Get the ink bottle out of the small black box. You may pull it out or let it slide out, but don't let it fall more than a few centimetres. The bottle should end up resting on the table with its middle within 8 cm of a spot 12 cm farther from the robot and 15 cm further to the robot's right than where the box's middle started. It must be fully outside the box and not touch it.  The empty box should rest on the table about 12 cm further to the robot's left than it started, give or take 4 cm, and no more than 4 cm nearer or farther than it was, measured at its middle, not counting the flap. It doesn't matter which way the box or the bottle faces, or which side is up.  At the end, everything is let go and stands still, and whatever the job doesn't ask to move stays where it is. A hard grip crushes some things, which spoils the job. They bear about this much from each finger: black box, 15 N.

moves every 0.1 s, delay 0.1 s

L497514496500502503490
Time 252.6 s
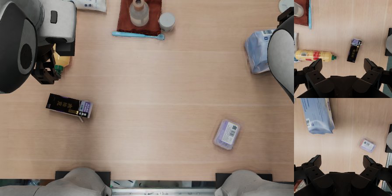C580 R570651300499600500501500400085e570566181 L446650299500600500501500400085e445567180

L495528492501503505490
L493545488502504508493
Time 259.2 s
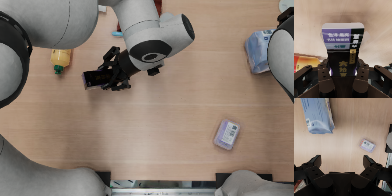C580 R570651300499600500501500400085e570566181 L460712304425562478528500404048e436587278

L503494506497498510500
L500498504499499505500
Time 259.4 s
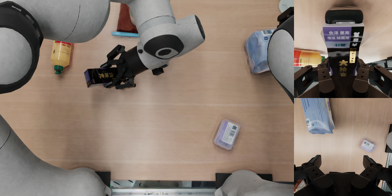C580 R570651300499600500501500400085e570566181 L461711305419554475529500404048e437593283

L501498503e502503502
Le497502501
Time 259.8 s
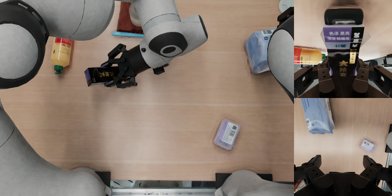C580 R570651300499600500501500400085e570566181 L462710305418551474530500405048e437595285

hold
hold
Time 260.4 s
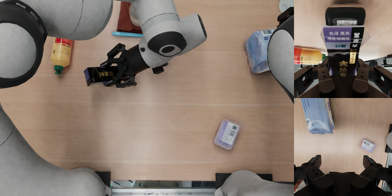C580 R570651300499600500501500400085e570566181 L462710305418551475529500404048e437595285

hold
L496499499500500498500
L492497498
L484496496501500495500e469495491
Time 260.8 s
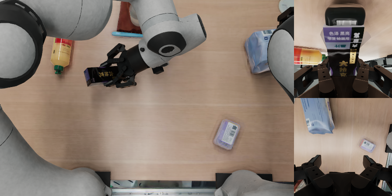C580 R570651300499600500501500400085e570566181 L461710305419552475530500405048e435595284

L480497495502501492500e461492487
L476502493504500488500
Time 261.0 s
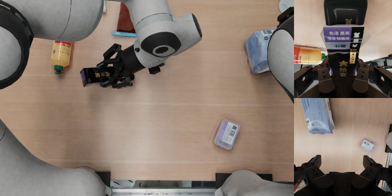C580 R570651300499600500501500400085e570566181 L458709304420555475529500404048e431593282

L473505492504500486500
L474506492504501485500
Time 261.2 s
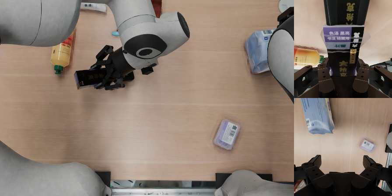C580 R570651300499600500501500400085e570566181 L452710303427565477530500405048e420589276

L474506492504501486500
L472503492503500491500
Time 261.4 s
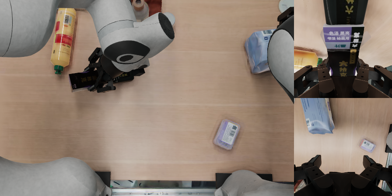C580 R570651300499600500501500400085e570566181 L447712301435573479530499404048e412585268

L473498492502500495500
L469490491502502495500
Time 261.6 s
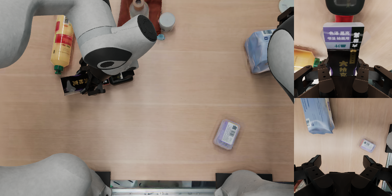C580 R570651300499600500501500400085e570566181 L442712300437575480530500405048e408583263

L462485487503503492500
L452488483503502491500
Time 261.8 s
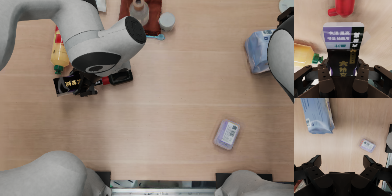C580 R570651300499600500501500400085e570566181 L436710298440578482529500404048e405580254

L451493483502502491500
L455498485502502491500
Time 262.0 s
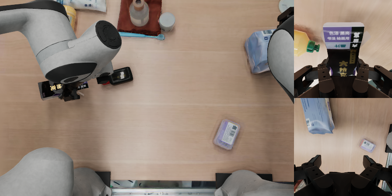C580 R570651300499600500501500400085e570566181 L423707293446583484528500404048e398577236

L458501486503502491500
L460510486502502491500
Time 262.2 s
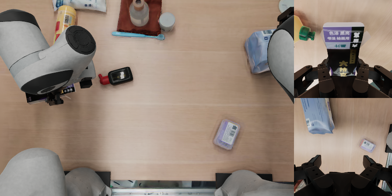C580 R570651300499600500501500400085e570566181 L416707291450585486527500404048e393578225

L463517486502502492500
L472522490502502494500
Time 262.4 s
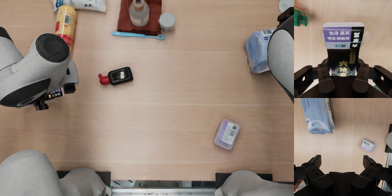C580 R570651300499600500501500400085e570566181 L406711287457589488526500403048e389581212

L477524493502502495500
L489523496500501497500
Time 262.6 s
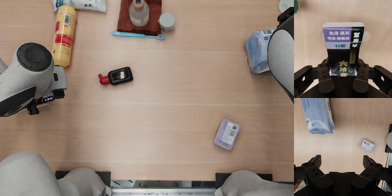C580 R570651300499600500501500400085e570566181 L402714286459591490525500403048e388583208

L496521500e494504516
L502515503e496502519
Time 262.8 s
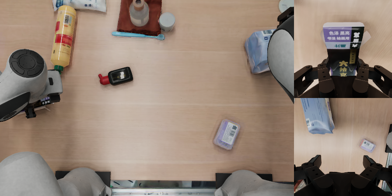C580 R570651300499600500501500400085e570566181 L400719285461592490525500403048e386584209

L501511503
L499505499
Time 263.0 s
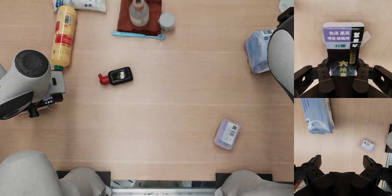C580 R570651300499600500501500400085e570566181 L401722286461591490524500403048e385585213

L498502498
hold
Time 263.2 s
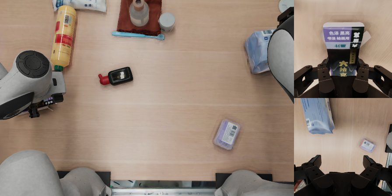C580 R570651300499600500501500400085e570566181 L400722285461591489525499403048e385585213

hold
hold
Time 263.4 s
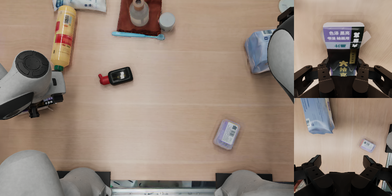C580 R570651300499600500501500400085e570566181 L400722285461591490525500403048e385585213

L500500500500501500522
L500500500500501500522
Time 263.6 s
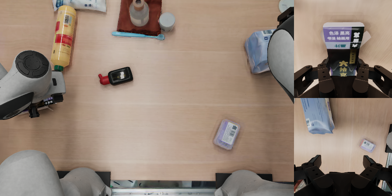C580 R570651300499600500501500400085e570566181 L400722285461591490524499403052e385585213

L501496500500500500518
L503493500500500500509
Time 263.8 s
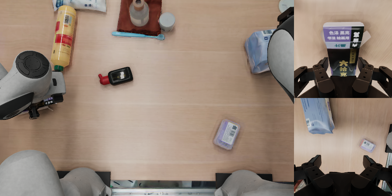C580 R570651300499600500501500400085e570566181 L400722286461591490524500403065e385585213

L509480501
L513469501
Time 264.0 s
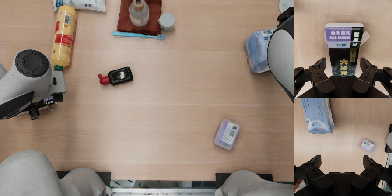C580 R570651300499600500501500400085e570566181 L401720286461592490524500403070e386584212

L518456503
L519451502
